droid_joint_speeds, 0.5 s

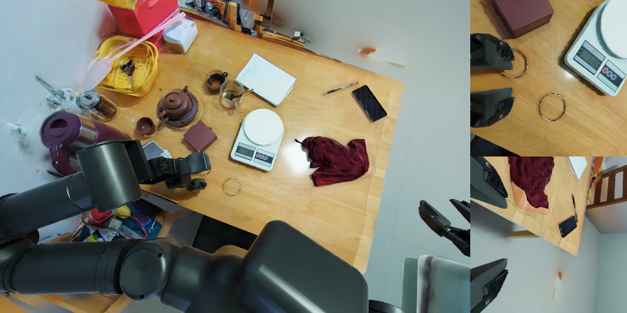R joints 17 -42 -59 -139 -27 81 58, 371 -441 117, 74 32 -59, 38 -93 -4, 82. L joints 93 70 113 -161 91 72 -16, 203 265 39, 19 -29 -94, -84 -55 0, 32. Camera 172 120 700, 20 8 -98, 34 -94 -1

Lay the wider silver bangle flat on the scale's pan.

[0.00, 0.00, 0.00, 0.00, 0.00, 0.00, 0.00, 0.00, 0.04, -0.02, -0.04, -0.02, -0.08, -0.05, -0.01, 0.63]
